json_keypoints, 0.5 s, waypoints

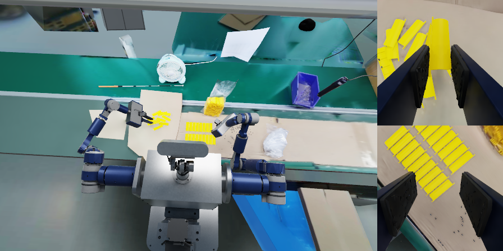R 394 -172 157, 25 29 -92, 76 -65 0, 44. L 461 259 95, 7 -66 -75, -100 -9 -2, 20. Camera -171 -26 1278, 46 2 -89, 6 -100 1
{"right": {"points": [364.0, -206.9, 267.8, 369.2, -151.5, 156.8, 418.3, -193.2, 157.0]}, "left": {"points": [452.2, 337.4, 184.7, 441.0, 256.9, 94.1, 481.2, 260.6, 94.9]}}

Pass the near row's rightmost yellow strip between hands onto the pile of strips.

{"right": {"points": [363.9, -206.9, 267.8, 369.4, -151.8, 156.7, 417.9, -193.0, 156.9]}, "left": {"points": [442.1, 376.1, 126.1, 439.8, 292.6, 38.1, 474.7, 298.9, 38.3]}}
